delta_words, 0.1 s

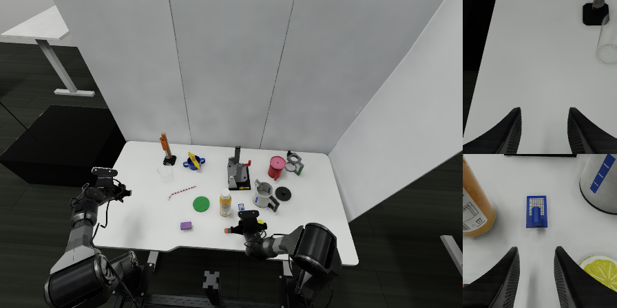R 91 873 348, -10 67 73, 99 1 12, 27. L -426 739 419, -10 76 65, 99 13 0, 37. Camera 938, 3 77 63, 100 -3 0

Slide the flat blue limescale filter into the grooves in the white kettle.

R left 3 down 5 away 11 tipaway 2 tipright 1 open 1 L right 58 up 10 near 50 tipnear 2 cw 11 tipright 6 open 1
